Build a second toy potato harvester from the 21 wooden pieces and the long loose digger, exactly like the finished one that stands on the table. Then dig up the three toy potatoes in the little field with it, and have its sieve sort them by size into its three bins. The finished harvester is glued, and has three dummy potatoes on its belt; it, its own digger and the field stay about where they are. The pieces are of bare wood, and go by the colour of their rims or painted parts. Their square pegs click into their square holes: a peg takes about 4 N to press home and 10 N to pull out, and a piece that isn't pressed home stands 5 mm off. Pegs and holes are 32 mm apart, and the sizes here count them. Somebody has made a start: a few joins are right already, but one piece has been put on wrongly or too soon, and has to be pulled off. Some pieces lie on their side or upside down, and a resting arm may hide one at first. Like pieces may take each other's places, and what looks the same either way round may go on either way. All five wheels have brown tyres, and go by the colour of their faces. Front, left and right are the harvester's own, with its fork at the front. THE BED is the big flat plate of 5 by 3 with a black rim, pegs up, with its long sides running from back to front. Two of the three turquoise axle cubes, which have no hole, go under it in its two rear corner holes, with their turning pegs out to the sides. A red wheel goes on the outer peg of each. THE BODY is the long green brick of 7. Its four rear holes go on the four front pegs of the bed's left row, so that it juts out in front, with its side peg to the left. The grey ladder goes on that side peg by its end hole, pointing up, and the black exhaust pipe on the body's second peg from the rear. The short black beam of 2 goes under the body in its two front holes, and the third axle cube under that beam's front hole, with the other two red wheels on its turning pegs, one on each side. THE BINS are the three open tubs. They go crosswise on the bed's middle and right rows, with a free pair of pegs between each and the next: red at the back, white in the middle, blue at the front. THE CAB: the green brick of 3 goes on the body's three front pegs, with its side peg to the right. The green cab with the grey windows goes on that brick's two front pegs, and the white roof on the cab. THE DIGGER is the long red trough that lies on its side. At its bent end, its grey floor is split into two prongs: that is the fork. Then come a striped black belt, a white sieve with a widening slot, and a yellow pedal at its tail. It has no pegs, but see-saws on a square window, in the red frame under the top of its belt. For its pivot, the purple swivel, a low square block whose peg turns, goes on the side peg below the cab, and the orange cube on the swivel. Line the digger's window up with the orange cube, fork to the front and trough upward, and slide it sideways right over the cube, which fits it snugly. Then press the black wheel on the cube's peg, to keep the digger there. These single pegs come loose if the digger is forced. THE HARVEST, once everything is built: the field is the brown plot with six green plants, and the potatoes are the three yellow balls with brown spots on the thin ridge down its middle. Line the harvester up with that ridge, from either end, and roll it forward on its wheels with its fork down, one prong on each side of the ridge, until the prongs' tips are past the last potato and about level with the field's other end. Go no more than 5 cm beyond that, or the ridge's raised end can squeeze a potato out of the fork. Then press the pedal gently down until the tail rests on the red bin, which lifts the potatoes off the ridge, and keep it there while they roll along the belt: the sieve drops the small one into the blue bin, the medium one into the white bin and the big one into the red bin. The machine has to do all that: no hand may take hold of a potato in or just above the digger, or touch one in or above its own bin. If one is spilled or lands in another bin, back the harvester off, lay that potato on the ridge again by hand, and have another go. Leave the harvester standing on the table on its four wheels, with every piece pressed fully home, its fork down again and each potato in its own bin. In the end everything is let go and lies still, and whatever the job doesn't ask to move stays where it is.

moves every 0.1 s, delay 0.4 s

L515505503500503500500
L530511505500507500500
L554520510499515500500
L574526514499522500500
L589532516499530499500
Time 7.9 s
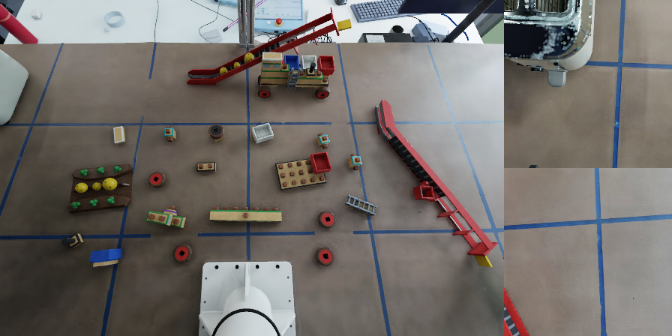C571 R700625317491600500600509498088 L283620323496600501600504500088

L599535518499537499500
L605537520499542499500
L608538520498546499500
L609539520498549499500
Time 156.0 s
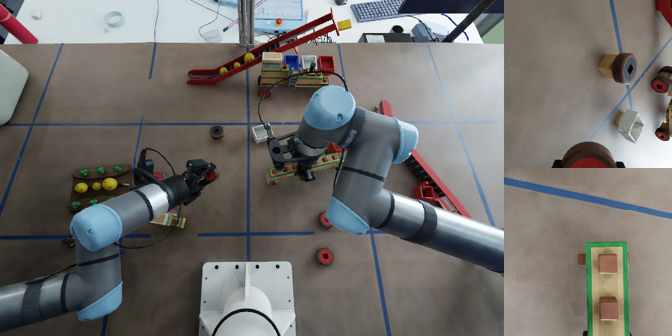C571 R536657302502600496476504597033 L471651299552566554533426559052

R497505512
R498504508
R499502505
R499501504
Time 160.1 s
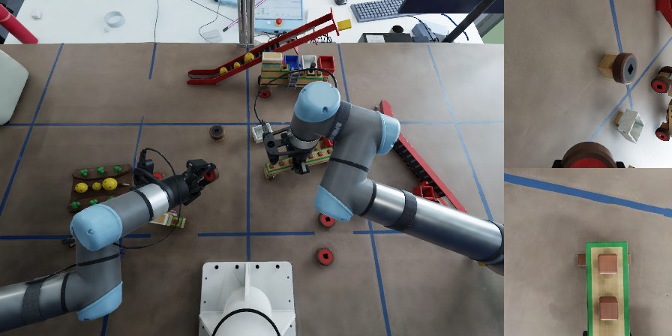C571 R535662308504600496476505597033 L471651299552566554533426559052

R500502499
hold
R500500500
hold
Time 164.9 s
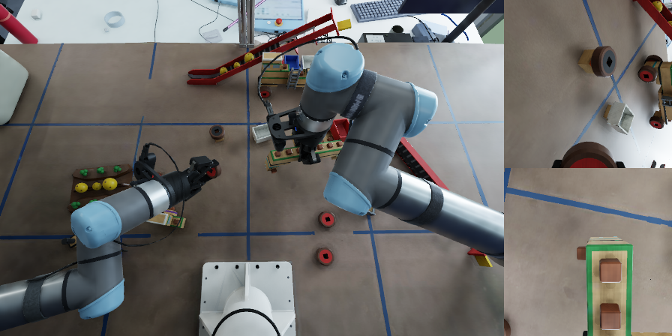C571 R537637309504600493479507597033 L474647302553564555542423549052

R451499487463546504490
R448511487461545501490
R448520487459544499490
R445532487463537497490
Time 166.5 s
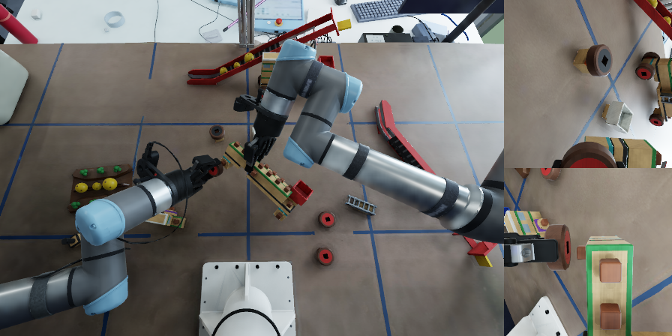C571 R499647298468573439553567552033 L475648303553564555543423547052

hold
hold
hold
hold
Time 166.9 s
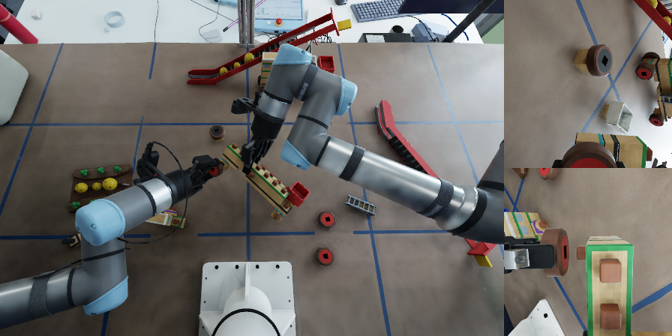C571 R499648298468573439553567552033 L475648303553564555543423547052

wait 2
L502503502501501500490
L504506505502501501490
L504506505
L503505504
L502503503
L501501503
L501501502
hold
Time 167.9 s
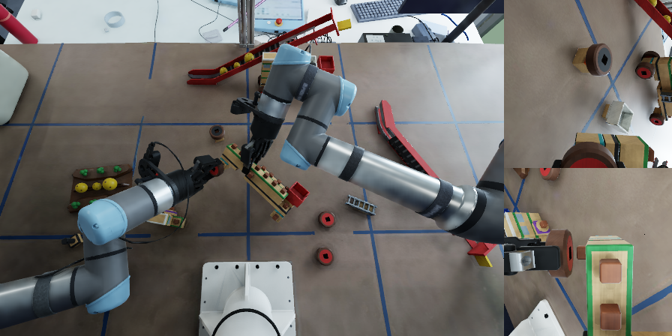C571 R498648298468573439553567552033 L476649303554564556544423546052

hold
hold
hold
hold
hold
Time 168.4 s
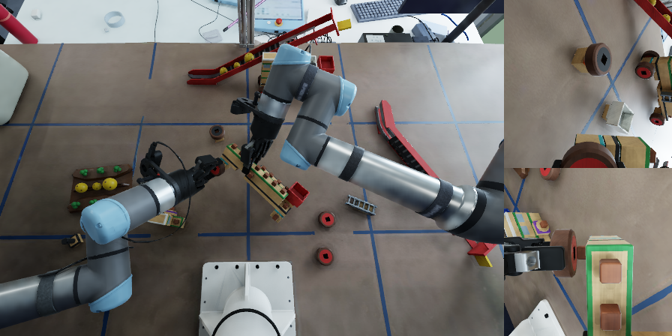C571 R498648298468573439553567552033 L476649304553563556544423546052

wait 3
L500500500
L500501501
L501501501
L501502502
L502502502
L502502502
L502502502
L502502501
L502502501
L501502500
hold
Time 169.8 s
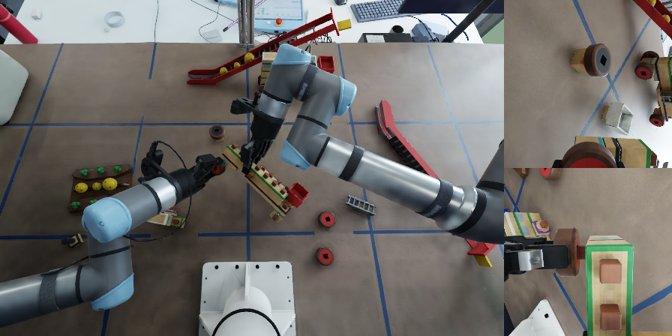C571 R498648298468573439553567552033 L476649304553563556544423545052

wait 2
L501501501
L501502501
L502502502
L501502501
L502502502
L502502502
L502502502
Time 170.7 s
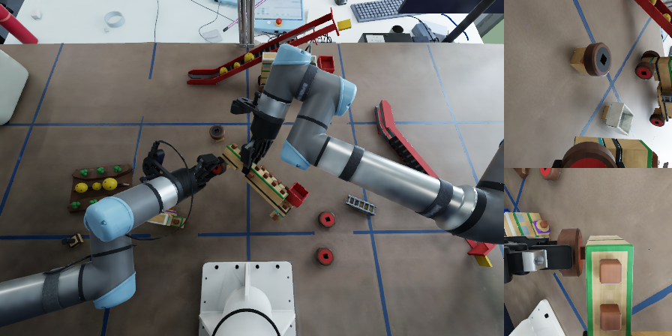C571 R498648298468573439553567552033 L477650305553563556544423546052

L502502502
L502502502
L502502502
L501502501
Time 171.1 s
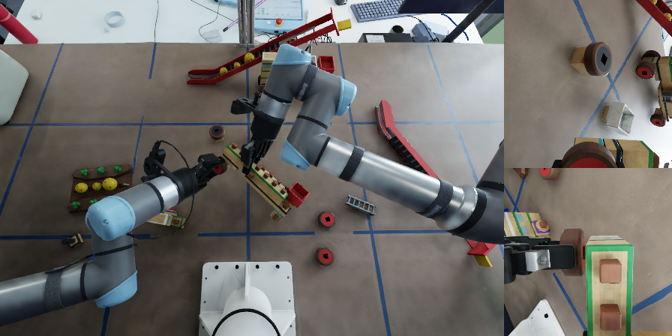C571 R498648298468573439553567552033 L477651305553563556544423546052

hold
hold
hold
hold
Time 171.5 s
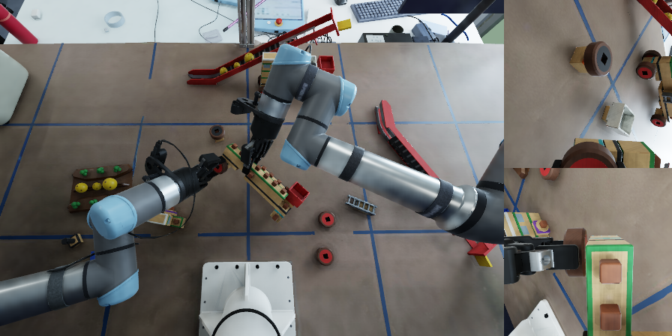C571 R498648298468573439553567552033 L478651306553563556544423546052

hold
L501501501
L501501501
L501500500
L500500500
hold
hold
L500500500
L501500500
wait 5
L500500500
L500500500500501500521
L500500500500501500521
L500500500500501500521
L500500500500500500521
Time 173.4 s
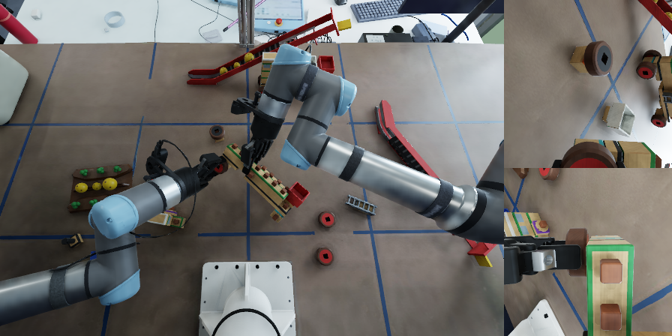C571 R498648298468573439553567552033 L478651306553563556544423546052

L500500500500500500518
hold
hold
hold
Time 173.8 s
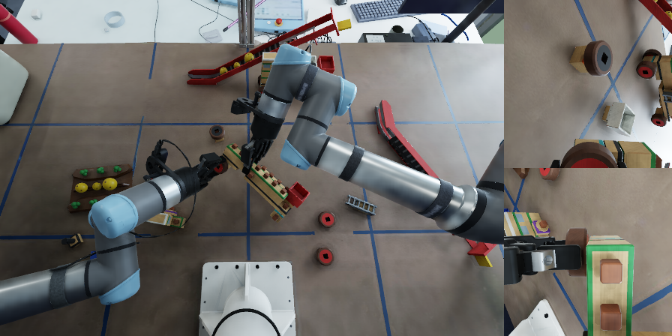C571 R498648298468573439553567552033 L478652306554563555544423545069

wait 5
L495494495
L491488490
L486482485
L484479481
L487483484
L491488488
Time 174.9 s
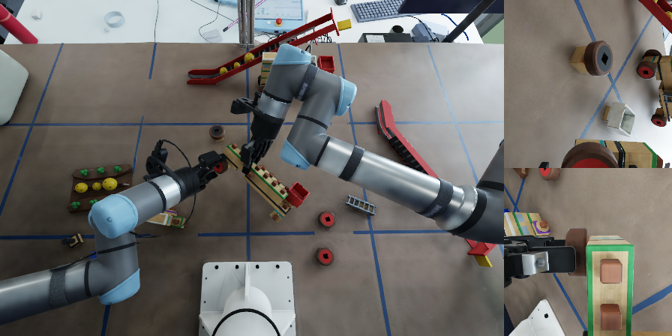C571 R498648298468573439553567552033 L477651306554563556544423545073

L495493492
L498497495
L499499497
hold
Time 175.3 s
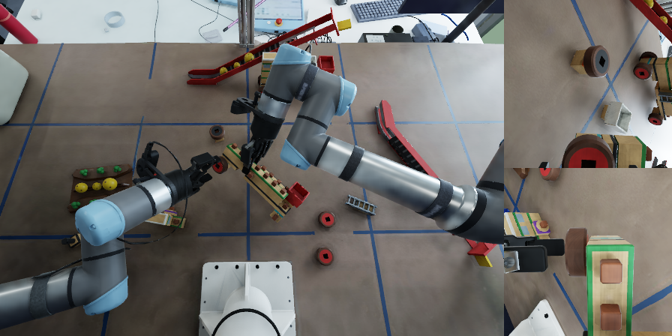C571 R498648298468573439553567552033 L474647302554563556544423545073

hold
hold
L501501501
L501501501
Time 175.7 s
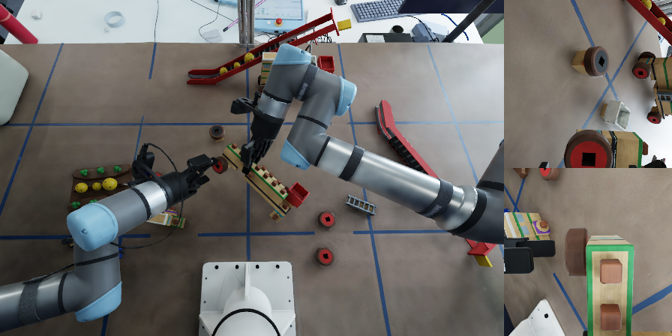C571 R498648298468573439553567552033 L473645301554563556544423545073

L501501501
hold
hold
hold
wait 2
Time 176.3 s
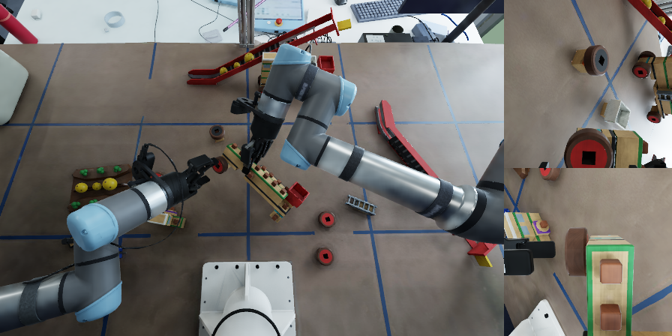C571 R498648298468573439553567552033 L473646301554563556544423545073

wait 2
L486498497497501504500
L473496493494501508500
L450500491486503517500
L432504490480504525500
L419511491473505532500
L411516492468506536500
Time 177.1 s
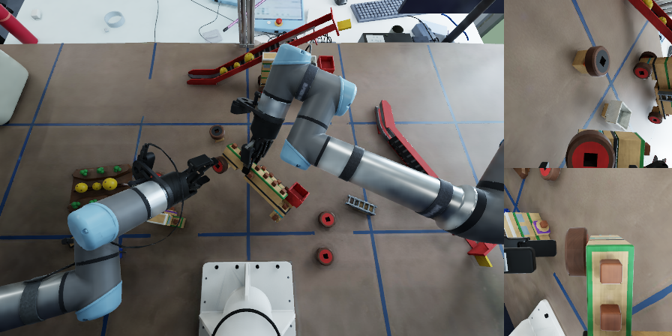C571 R498648298468573439553567552033 L472646301553565555546424546073

L411519494467506537500
L412520495466506536500
L421520496470506531500
L431519497474505526500
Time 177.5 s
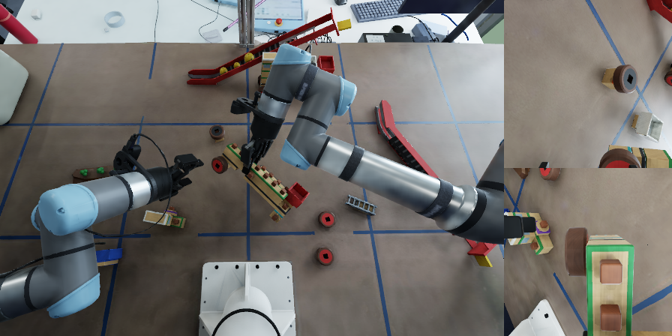C571 R498648298468573439553567552033 L456648299538583540562444555073

L446517498480504519500
L458517499485503514500
L470515499490502509500
L478514499493501507500
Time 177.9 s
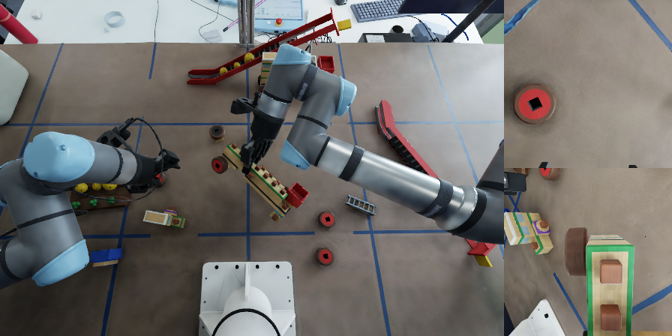C571 R498648298468573439553567552033 L435653298513598514576481561073

L486510500495501504500
L492507500497500503500
L496504500
L498502500
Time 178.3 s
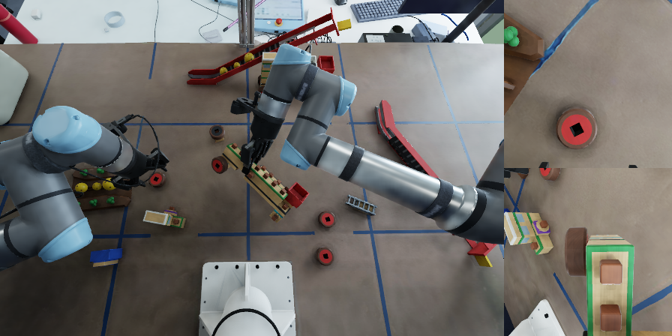C571 R498648298468573439553567552033 L426657298502600502579497561073

hold
hold
hold
L498510503
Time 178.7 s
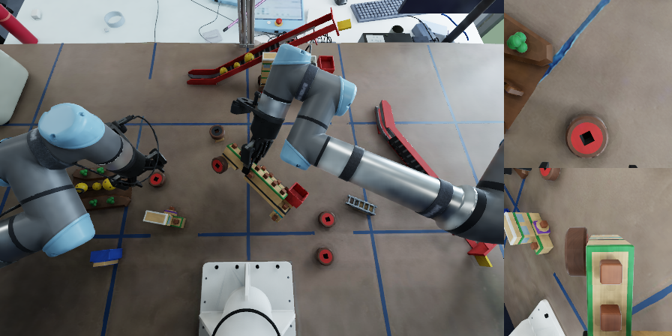C571 R498648298468573439553567552033 L424659298500600500579500561073

L495520505
L494529507500501500500
L494535507
L495537505
L497539503
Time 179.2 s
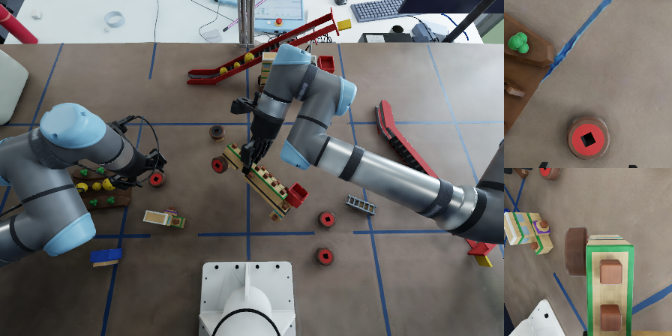C571 R498648298468573439553567552033 L423660298499600500579501561073

L499532501
L500525500
L501516499
L501510499
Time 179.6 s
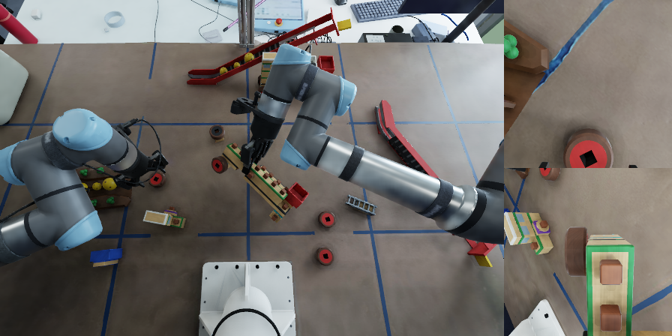C571 R498648298468573439553567552033 L422668300499600500580501561073

L501505499500500499460
L501503499500500499460
L501502499500500499460
hold
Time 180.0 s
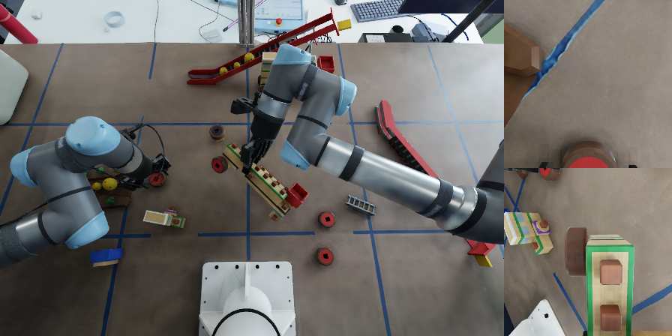C571 R498648298468573439553567552033 L421674300499600500580501561073

L500501499500500500460
L500501499500501500460
L500500499500501500460
L500500499500501500460
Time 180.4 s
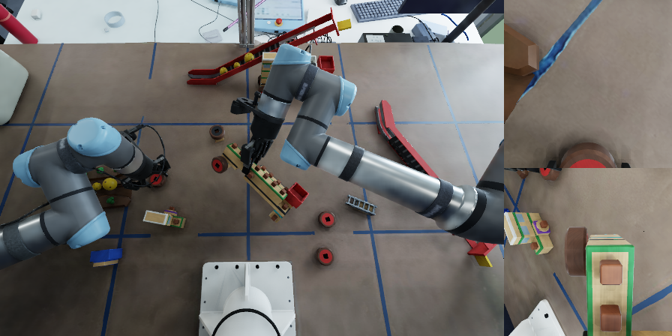C571 R498648298468573439553567552033 L422674300500600500580500561052

hold
hold
hold
hold
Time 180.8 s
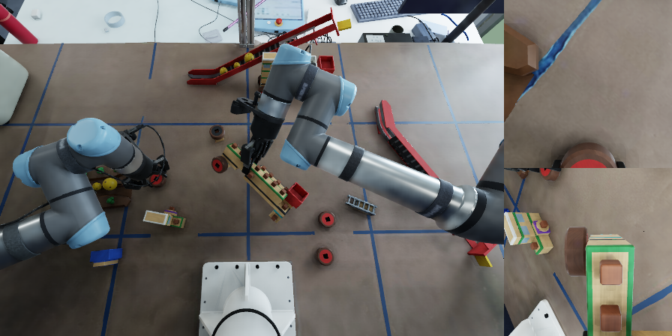C571 R498648298468573439553567552033 L422674300500600500580500560052

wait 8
R499484502504497505490
R499468503509494511490
R498448506517488520490
R498433510525483528490
R497427513531479533490
R496425515536476536490
R495428518540474535490
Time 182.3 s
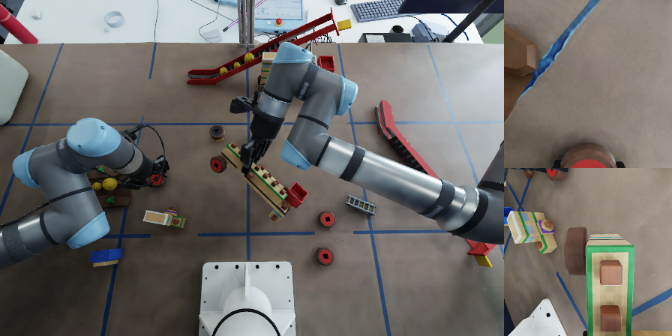C571 R498644298466573441547567557033 L422674300500600500580500560052

R494430520542474535490
R493437526545473532490
R491442531546473530490
R489462539548473528490
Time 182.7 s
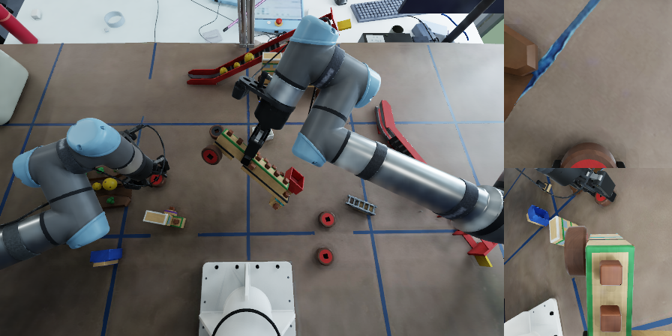C571 R496627301455576453517559579033 L422674300500600500580500560052

R487480544550474526490
R487505543551474523490
R488524540552475521490
R490540534553476517490 L504488500500503499490
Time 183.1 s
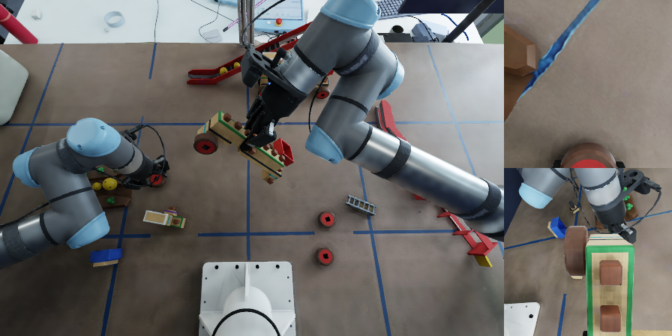C571 R494612307442576470485526595033 L422674300500600500580500560052

R491550527554476515490 L508476500500505498490
R493556523556477512490 L525464504500517493490
R495561519557478510490 L541455508501527489490
R496565516557479507490 L552455511502538484490
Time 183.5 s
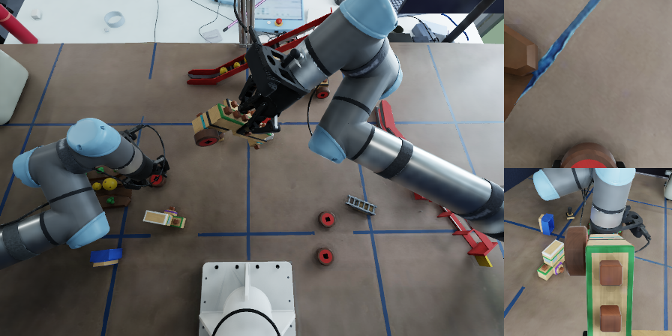C571 R491614317432572488464480591033 L422674300500600500580500560052

R497568514556481505490 L561457513504545481490
R498567511552484502490 L563460514506549479490
R499566509547486500490 L564464514508550478490
R500558507538489499490 L563468514510550478490
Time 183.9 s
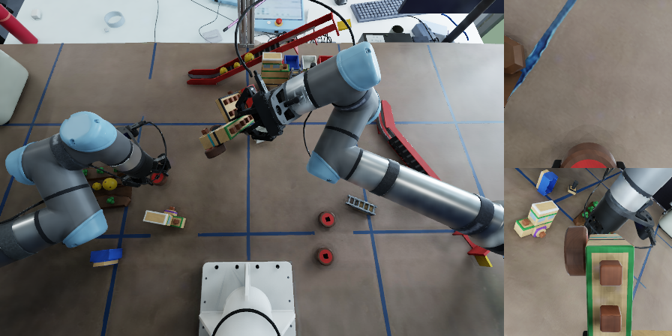C571 R489628323425566507453439564033 L428667301506600499588495547052

R500551505531492499490 L563470513512550478490
R499539504523494499490 L563473513514548479490
R499529503517496499490 L562475513515546479490
R499519502511498499490 L559478512515540481490
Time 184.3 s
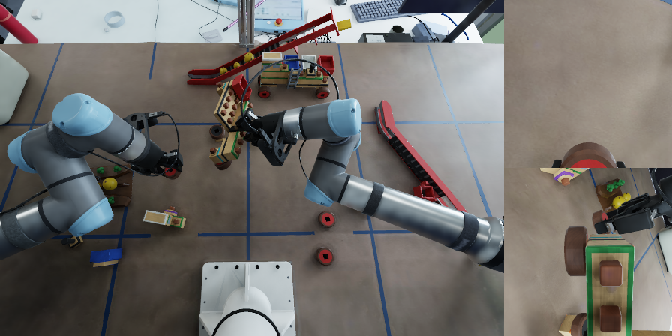C571 R488642325422559521448420530033 L441659303521598498597480514052

R499511501506499500490 L556481512515535483490
R499505501503499500490 L548487510512527486490
R499502501 L540491508510520489490
L532496506507514492490
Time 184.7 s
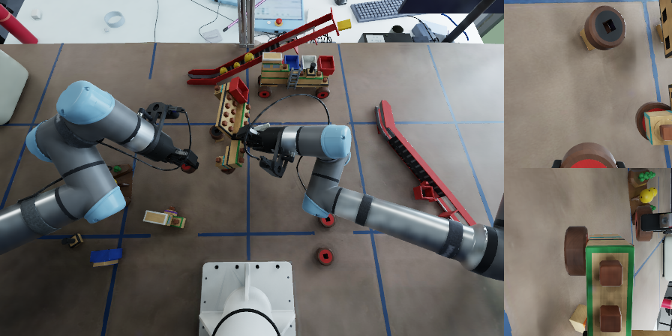C571 R489653326421554530446416508033 L458652306539592496587462468052

L525499505506510495490
L518500502504507497490
L512500501502504498490
L507500501501503499490
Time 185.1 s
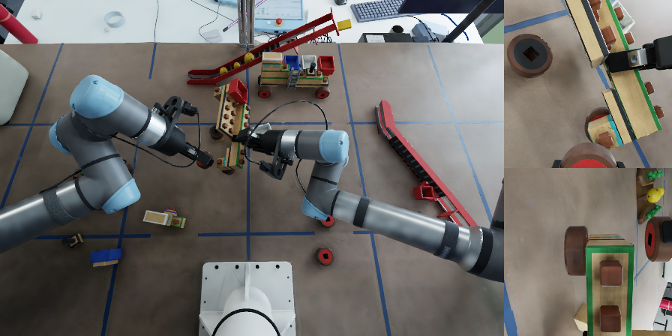C571 R489655326421553530446416506033 L469649309548588495573457447052

L504500501
L502500500
hold
hold
